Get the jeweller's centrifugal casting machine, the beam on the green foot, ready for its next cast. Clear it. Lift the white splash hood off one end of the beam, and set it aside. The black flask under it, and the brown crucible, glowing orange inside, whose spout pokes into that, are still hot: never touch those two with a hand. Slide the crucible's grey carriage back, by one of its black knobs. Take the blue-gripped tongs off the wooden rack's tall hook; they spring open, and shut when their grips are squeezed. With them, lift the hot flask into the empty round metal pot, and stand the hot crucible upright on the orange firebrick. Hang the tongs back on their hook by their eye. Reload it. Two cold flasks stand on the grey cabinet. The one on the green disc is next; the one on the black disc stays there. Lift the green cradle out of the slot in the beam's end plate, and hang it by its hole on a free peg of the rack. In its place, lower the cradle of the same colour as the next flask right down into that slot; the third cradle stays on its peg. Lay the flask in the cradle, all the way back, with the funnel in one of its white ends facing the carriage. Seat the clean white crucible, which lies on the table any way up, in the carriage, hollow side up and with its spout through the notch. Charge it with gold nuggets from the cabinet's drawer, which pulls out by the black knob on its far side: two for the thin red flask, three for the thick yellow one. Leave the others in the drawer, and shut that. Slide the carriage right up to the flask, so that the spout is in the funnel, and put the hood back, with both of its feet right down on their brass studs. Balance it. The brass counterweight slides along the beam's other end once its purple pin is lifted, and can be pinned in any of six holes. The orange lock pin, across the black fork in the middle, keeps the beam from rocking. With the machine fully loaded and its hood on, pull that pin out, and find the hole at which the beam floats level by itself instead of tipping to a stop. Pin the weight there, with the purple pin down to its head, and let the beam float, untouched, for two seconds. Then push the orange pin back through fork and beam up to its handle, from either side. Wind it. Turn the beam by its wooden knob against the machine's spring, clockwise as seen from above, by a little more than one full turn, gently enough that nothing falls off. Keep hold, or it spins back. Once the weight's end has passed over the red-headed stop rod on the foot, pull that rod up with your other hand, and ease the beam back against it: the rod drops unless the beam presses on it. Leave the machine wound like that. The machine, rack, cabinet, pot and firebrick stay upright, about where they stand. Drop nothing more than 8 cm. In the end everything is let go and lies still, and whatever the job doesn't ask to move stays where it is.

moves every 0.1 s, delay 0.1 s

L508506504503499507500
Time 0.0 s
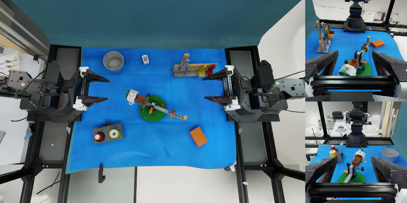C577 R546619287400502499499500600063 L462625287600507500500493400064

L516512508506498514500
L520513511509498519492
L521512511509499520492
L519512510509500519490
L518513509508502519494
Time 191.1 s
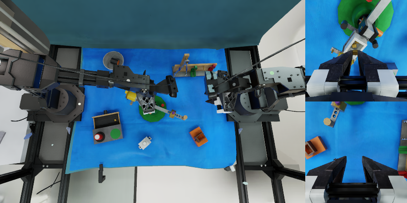C577 R556644285466594498495500600028 L495661286501600502519502402008

L497507500
L496505500500500501514
L496505499500500501512
L497504500500500501509
L498503499
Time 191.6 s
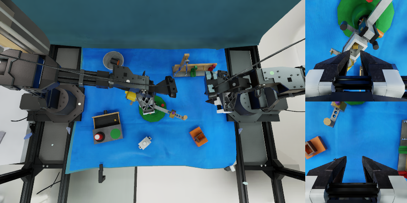C577 R556644285466594498495500600028 L494662286501600502520502402019

L498502499
L499501499
L500490500499505500500
L501480501499510499500
L504481502498516497500
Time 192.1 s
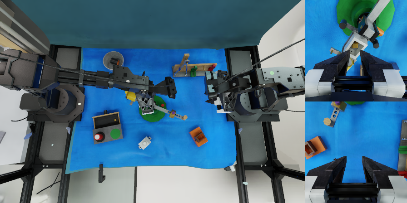C577 R556644285466594498495500600028 L493662286499600501516501401019

L506488503497519496500
L506495504497520496500
L507496504496520496500
L506496503496521496500
L505496504496521496500
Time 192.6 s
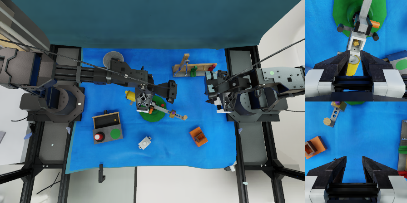C577 R556644285466594498495500600028 L495658287503600496484497401019

L505497503496520496500
L505497503496520496500
L505498503497520496500
L506498502496521496500
L506498503496521496500
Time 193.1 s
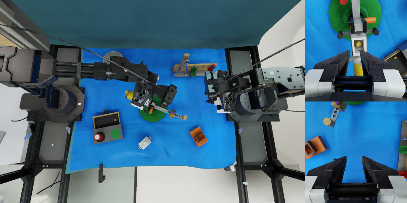C577 R556644285466594498495500600028 L496658288505599489449493414019

L506498503496520497500
L506500503496520497500
L505502503496521497500
L506503503496521498500
L506503503496521498500
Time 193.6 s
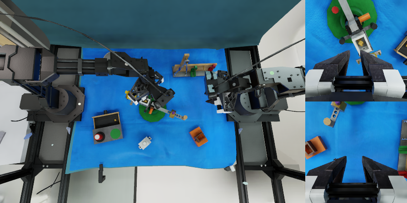C577 R556644285466594498495500600028 L497657289505598482423492437019

L506503502496521498500
L506502502496520498500
L505503502496520498500
L505503502495521498500
L505504502495521498500
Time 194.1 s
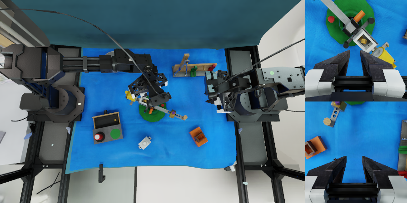C577 R556644285466594498495500600028 L498657290502597476406494467019

L505505503496521498500
L506506503496521498500
L505508502495521498500
L505509502495521498505
L505510502496520498505
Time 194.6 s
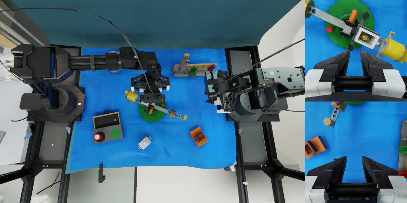C577 R556644285466594498495500600028 L499659291497596471400497501021

L505511503496519498500
L504511501496518499500
L504509502496513499500
L503509502497512500500
L504510501497513499500
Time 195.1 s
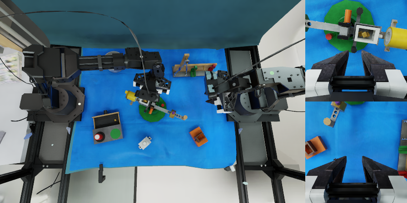C577 R556644285466594498495500600028 L500662292492595469404500527023

L503510501497514499500
L503507501497509500500
L502504501498504500500
L501504501
L502503501
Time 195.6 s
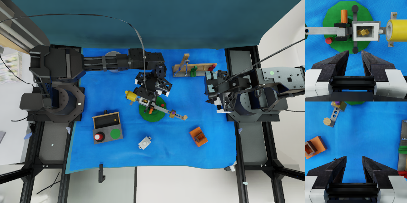C577 R556644285466594498495500600028 L501664292489594468408502539023

L501503500
L500503500
L501502500
hold
hold
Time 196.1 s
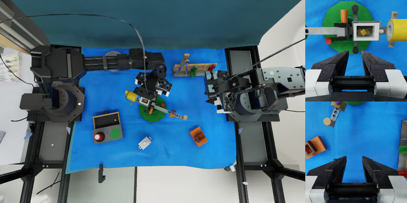C577 R556644285466594498495500600028 L501665292489594467408503539023

hold
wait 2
L500509500
L500518500
L498522500
L494519502
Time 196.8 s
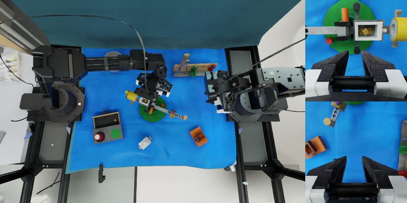C577 R556644285466594498495500600028 L502668292490594467408504539023

L491515503
L489509504
L489504503
L490500503
L490497503
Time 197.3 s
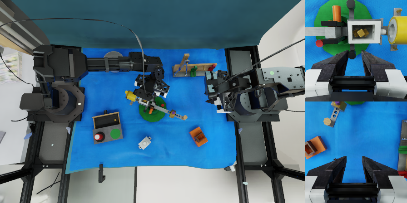C577 R556644285466594498495500600028 L499673293488594467408503539024

L489497504
L488496504
L491496503
L494497501
L496497501
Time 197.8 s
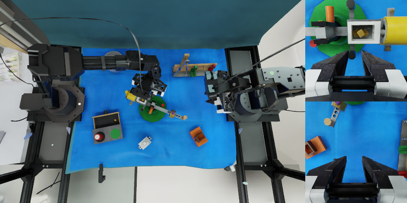C577 R556644285466594498495500600028 L496673294489593466408503539024

L496497501
L497497500
L497496500
L497497501
L498498501
L499499500
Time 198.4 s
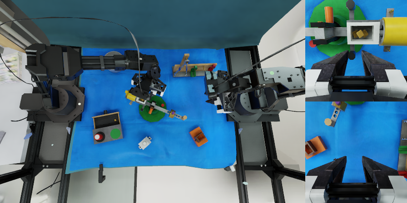C577 R556644285466594498495500600028 L496672294489594467408503539024

L499499500
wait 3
L502487500
L503477498
L500460497500499501500
L497449498502498499500
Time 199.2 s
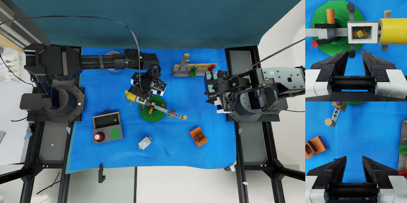C577 R556644285466594498495500600028 L495668294487593466408501539025

L485448495504494498500
L475452492506491498500
L466471490507489499492
L463490488507489499492
L464500487507489499495
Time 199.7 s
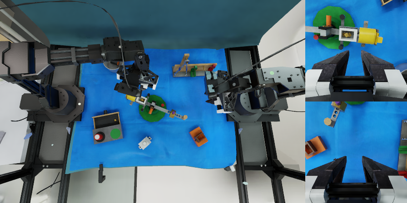C577 R556644285466594498495500600028 L482647292493596473403499525018

L465504488507489499495
L464506488507489500500
L464506488507489500500
L464508489507489500495
L464509489508489500495
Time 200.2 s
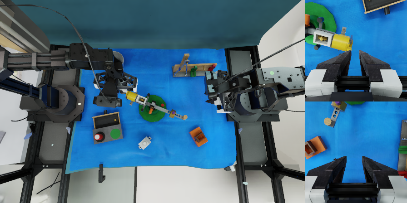C577 R556644285466594498495500600028 L464647288498599484400499505012

L465510490508490501500
L467517490507491501500
L469524491506491501500
L472528492506491501500
L480535493504494501500
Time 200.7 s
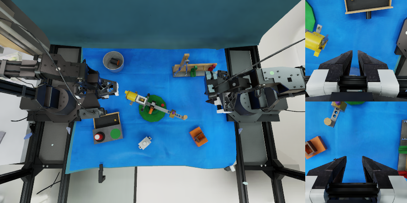C577 R556644285466594498495500600028 L448651285500600495401500488009

L487541494503497501500
L491545495502497501500
L494546496502498502500
L496546497
L497545497501499502500
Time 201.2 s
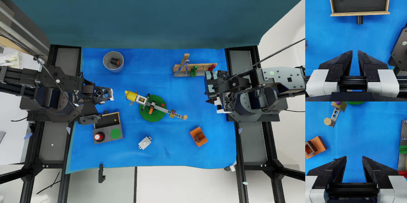C577 R556644285466594498495500600028 L442666284501600498401501483009

L499534497
L499530497
L498528497
L498527497501500502500
L498524497
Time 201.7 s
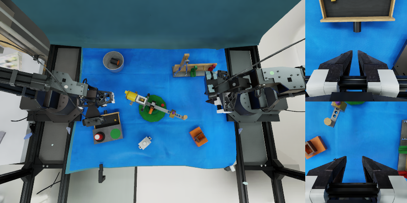C577 R556644285466594498495500600028 L441678284502600498402502481009

L499521498
L499518498
L498517498
L498517498
L498517498501500503500
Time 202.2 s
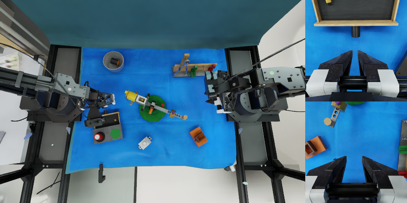C577 R556644285466594498495500600028 L440682284502600499402502481009

L498516497501500503500
L499513497
L499510498
L499508498
L499508498
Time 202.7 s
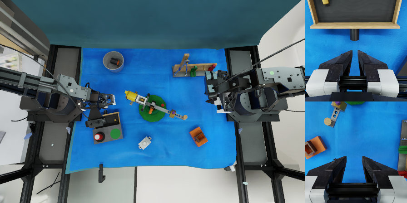C577 R556644285466594498495500600028 L440685283502600499402502480009

L499508498
L499508498
L500506499
L500504499
hold
hold
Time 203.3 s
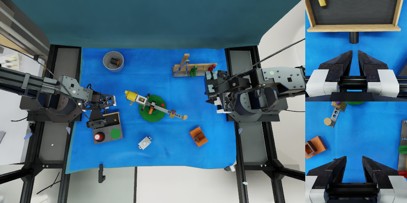C577 R556644285466594498495500600028 L440687283500600499402500481009

hold
hold
L502500491
L504499481
L507498475
L510498473
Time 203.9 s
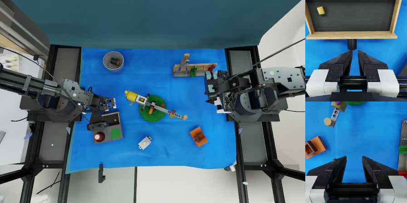C577 R556644285466594498495500600028 L440687278499600500402499480009

L508498482
L508498484
L508497484501500499500
L508497483
L506497488
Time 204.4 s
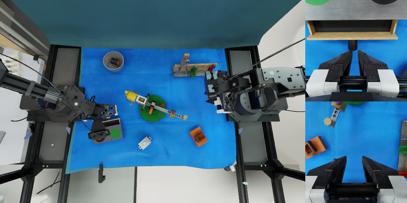C577 R556644285466594498495500600028 L442687270498600501402499480009

L506497490
L507497491
L507497490
L506497492
L505497492
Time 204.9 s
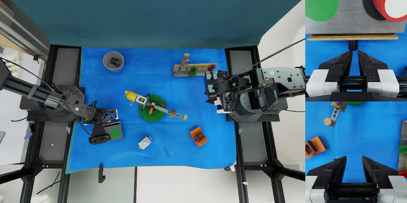C577 R556644285466594498495500600028 L443687267498600501402499481009

L506497491
L506497491
L506497494
L505497496
L504497496
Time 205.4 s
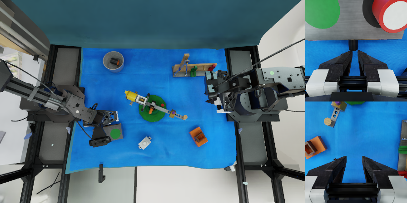C577 R556644285466594498495500600028 L443687265498600502402499481009

L504497497
L505497497
L503498497
L502498497
L501499498
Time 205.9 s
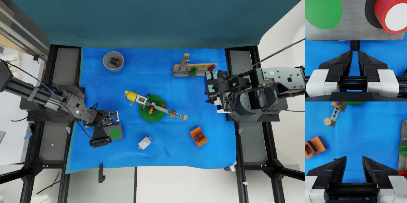C577 R556644285466594498495500600028 L444687265499600502402499481009

L502499498
L501499498
L500484505
L498470513
L504455509499498499500
L510448504498495498500
L521462494496492498500
L530479487495489497500
